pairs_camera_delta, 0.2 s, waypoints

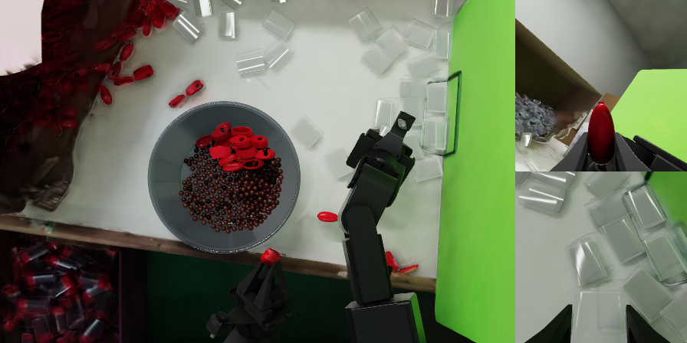R 234 -58 1217, 29 -49 83, 89 45 -5, 37. L 21 147 1066, 18 -85 -50, 64 48 -60, 18. Camera 1298, 0 -6 -100

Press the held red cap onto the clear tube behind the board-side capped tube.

R: position x=-17 y=-1 z=-36 rotation rx=+5.2 ry=-2.9 rz=+2.3 grip=-7 | L: position x=+0 y=+1 z=-1 rotation rx=+0.8 ry=-0.6 rz=+0.0 grip=-6
